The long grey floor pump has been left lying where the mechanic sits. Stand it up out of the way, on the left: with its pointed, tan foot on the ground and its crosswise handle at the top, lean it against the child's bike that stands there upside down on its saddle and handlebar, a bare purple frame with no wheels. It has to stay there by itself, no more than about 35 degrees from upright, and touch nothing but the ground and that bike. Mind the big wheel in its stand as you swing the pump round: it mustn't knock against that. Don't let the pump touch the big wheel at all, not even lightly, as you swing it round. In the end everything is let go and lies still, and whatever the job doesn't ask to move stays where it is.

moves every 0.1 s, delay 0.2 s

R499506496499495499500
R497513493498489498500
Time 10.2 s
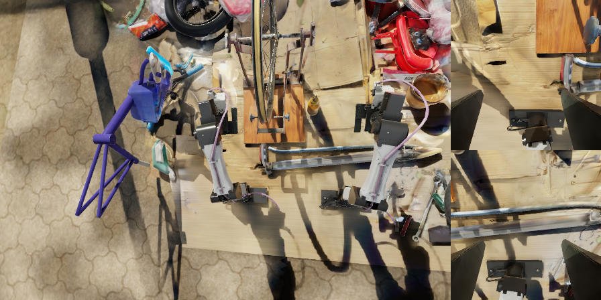C575 R570780313501590545600500496087 L433782316500589545600501498087

R496518488498482497500
R494516486500476497500
R493515484501473497494
R492516486502471496494
R493518487502471496494
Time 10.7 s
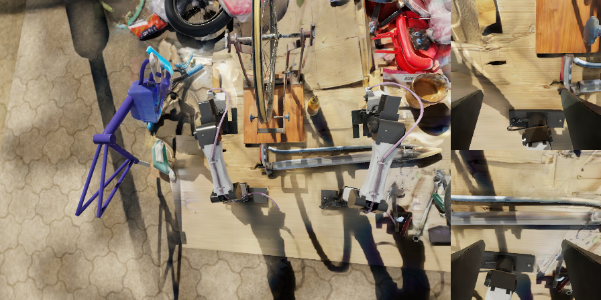C575 R568789308496593536599499515085 L433782316500589545600501498087

R493519487501470497500
R493519488501470497500
R492519489501470497500
R492519490501470497500
R493519490501470497500
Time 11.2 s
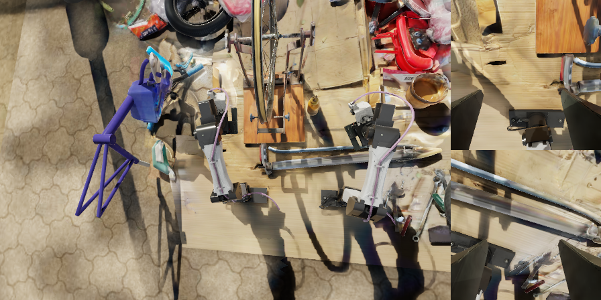C575 R567799302489595528590497543080 L433782316500589545600501498087

R493520491502469497494
R492520492502469498494
R492520493501469498494
R492520494501469498500
R492521494501469498500
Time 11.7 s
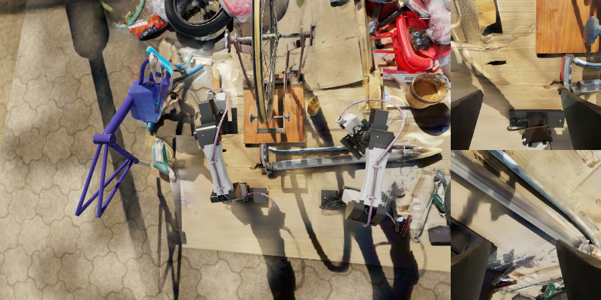C575 R566811295484597517568498573073 L433782316500589545600501498087

R492521494501470498500
R493521495501470498500
R494521495501470497500
R496521496501470497494
R497520496501472497494
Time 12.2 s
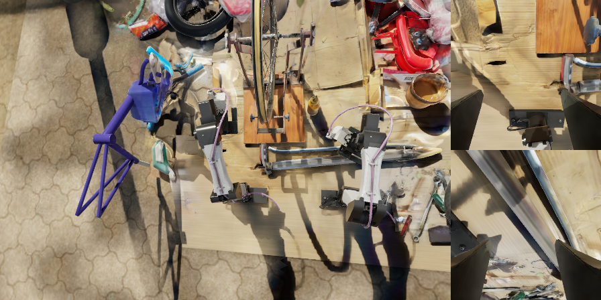C575 R564821291482598506542502591072 L433782316500589545600501498087

R498513499502478497500
R498510500502481498500
R499509501502483498500
R499510501501484498500
R499509501501485498500
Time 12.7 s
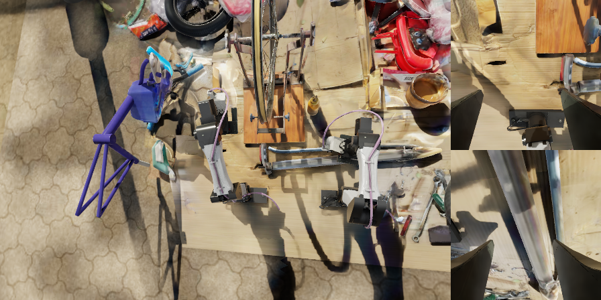C575 R563829289484599498514504599066 L433782316500589545600501498087

R499507501501488499500
R499507501501489499500
R498507502500489499495
R498508502500489499495
R498508502500490499500
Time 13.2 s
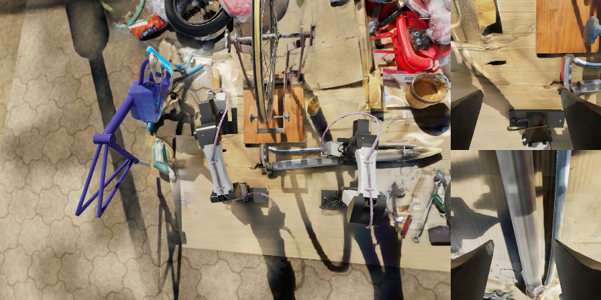C575 R563833288486599496501505600065 L433782316500589545600501498087

R499506501500493499500
R499503502501495499500
R499501502501496500500
R498501502501497500500
R498501502501497500500
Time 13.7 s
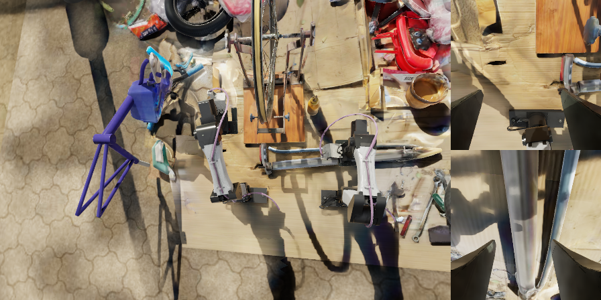C575 R564834288488599494495505600062 L433782316500589545600501498087

R498501502
hold
hold
hold
hold
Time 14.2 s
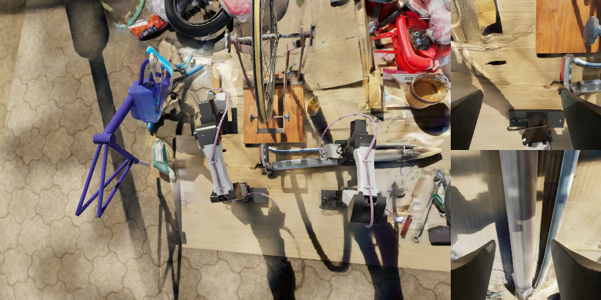C575 R563835288488599494492505600062 L433782316500589545600501498087

hold
R498514497
R496526495
R496529492
R496524493
R497519495
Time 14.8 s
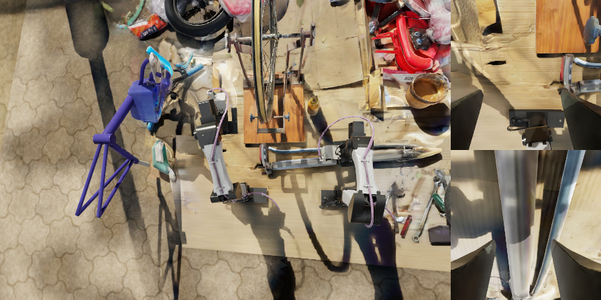C575 R562842288488599495490503599062 L433782316500589545600501498087

R497517496498503500500
R498514497498503500500
R498511497498503500500
R499510497499503500500
R499509497499503500500
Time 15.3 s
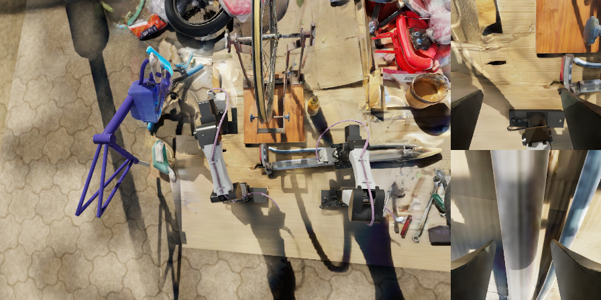C575 R561849287488599495489504599062 L433782316500589545600501498087

R499509497499503500500
R499507498499503500500
R499506498499503500500
R499504498499503500500
R499502498498503500500
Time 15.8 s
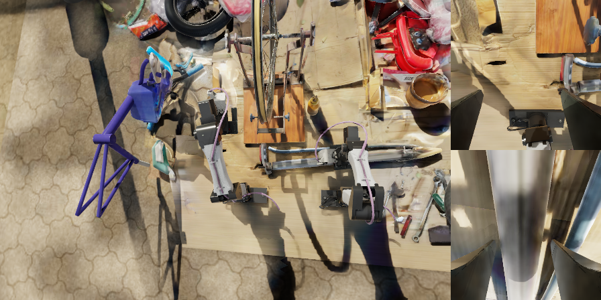C575 R561852287488599495489503599062 L433782316500589545600501498087

R500501498499503500500
R500500499499503500500
R500500499499503500500
R500500499500503500500
R500500500500503500460
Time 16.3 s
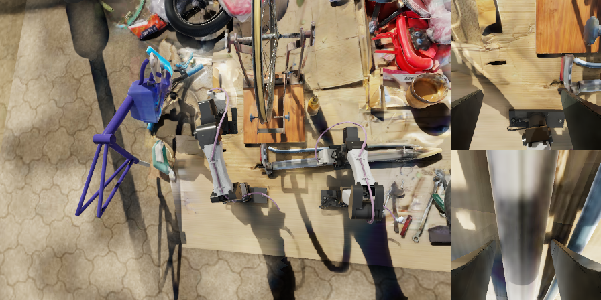C575 R561853286488599494489504599062 L433782316500589545600501498087

R500500500500502500460
R500500500500501500460
R500500501500501500460
R500500501500501500460
R500500501500501500460
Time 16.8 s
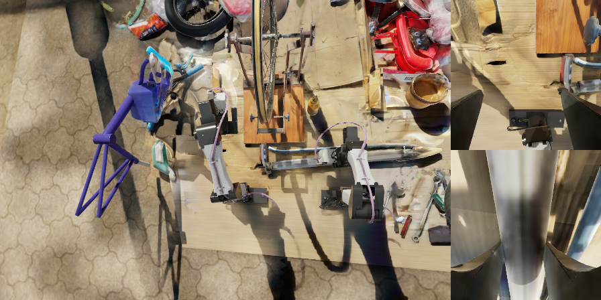C575 R561853286488599494491505599041 L433782316500589545600501498087

R500495499
R500491496
R496480493
R493470491
R484463494504500501490
R477460505509501501490
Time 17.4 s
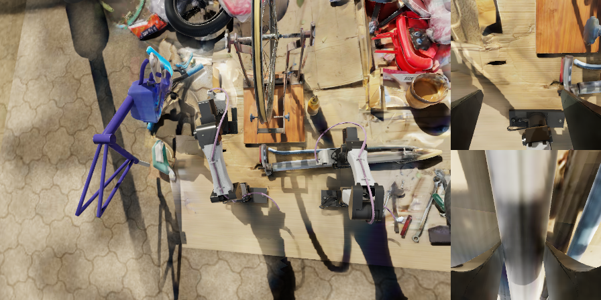C575 R560852282488599490492509599041 L433782316500589545600501498087

R477465512511501502490
R482472514510503503490
R486478513508504503490
R487479512507503503490
R487479512507502503490
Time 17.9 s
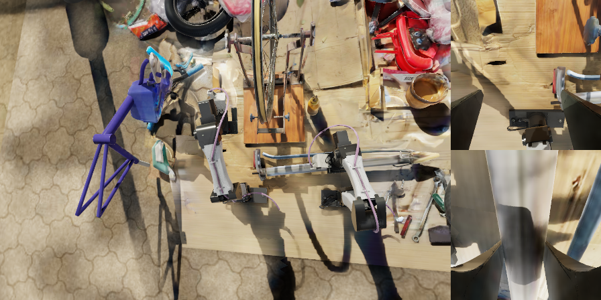C575 R553845278490599489492510599041 L433782316500589545600501498087

R486478513508501503490
R488479513508500503490
R491480514508500503490
R493481514508500504490
R494481514508500504490
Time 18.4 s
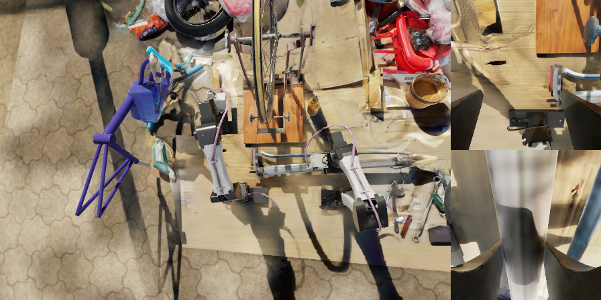C575 R551844278490599489494510599041 L433782316500589545600501498087

R494481515508499504490
R494481515508499504490
R494484514507499503490
R496490509505499502490
R499496503
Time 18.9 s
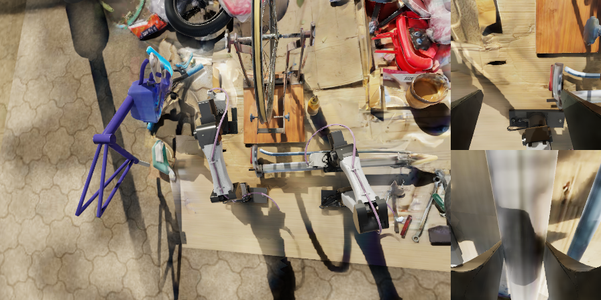C575 R550840281488599495495504600041 L433782316500589545600501498087

hold
hold
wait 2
R488499500
R476499500501501501490
R464498500
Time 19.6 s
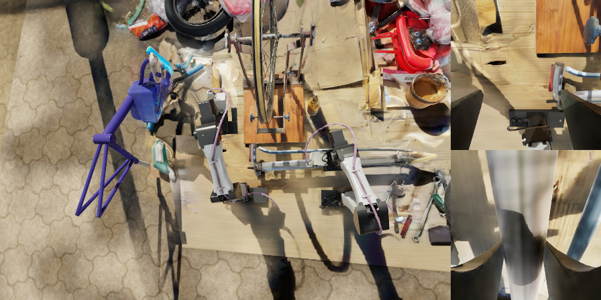C575 R549840281488599496494503600041 L433782316500589545600501498087

R459499500500506501490
R460500500500509501490
R461501498499510500490
R461501497498511500490
R458501499499511499490
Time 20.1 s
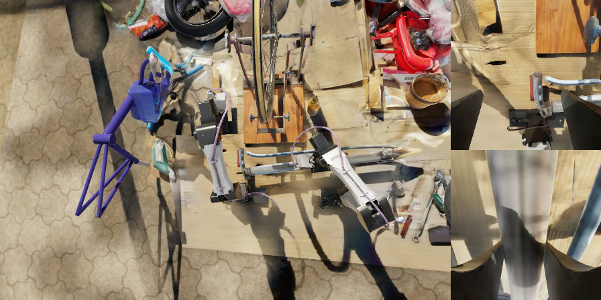C575 R533838281486599498489501599041 L433782316500589545600501498087

R469501501500510499490
R469501501500510499490
R467501501501509499490
R459501502501508499490
R468501503501507499490
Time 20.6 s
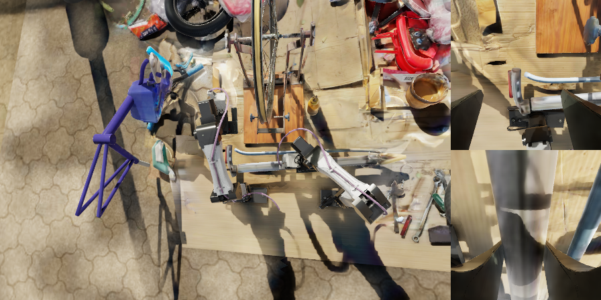C575 R519837280485599497494502600041 L433782316500589545600501498087

R468501503501507499490
R466501503502507499490
R459501502502507499490
R467501503502506500490
R466501504502507500490
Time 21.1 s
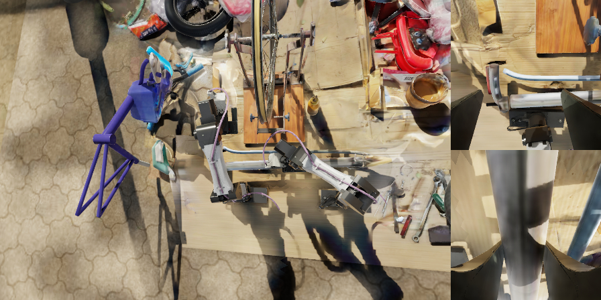C575 R505837280485599498497502600041 L433782316500589545600501498087

R464502505502507499490
R458502504502506499490
R469503503502505499490
R470503504502505499490
R466503506502505498490
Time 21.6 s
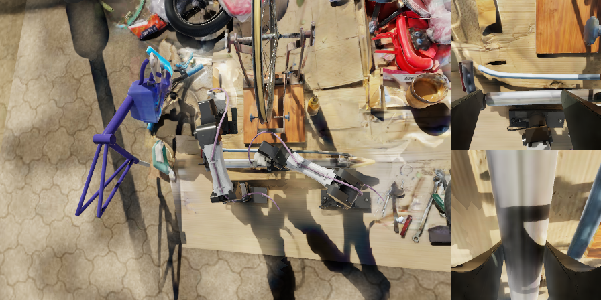C575 R487836281484599499500501600041 L433782316500589545600501498087

R458503507502505499490
R468504505502504499490
R470504506502504499490
R467505507502504498490
R459507509502504499490
